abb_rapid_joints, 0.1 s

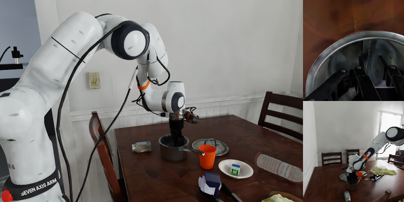R joints -29 42 26 -107 -30 145 -131, 632 -47 40, 3 -4 -100, -53 -85 2, 29. Camera -125 -592 527, 70 67 -24, 69 -73 -3
MoveAbsJ [-29.1,42.1,26.2,-107.3,-30.5,144.5,-131.2], vmax, fine, tool0;
g_MoveTo 28.6;

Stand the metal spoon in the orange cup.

MoveAbsJ [-27.6,43.5,24.7,-107.4,-32.3,147.7,-128.8], vmax, fine, tool0;
g_MoveTo 28.4;
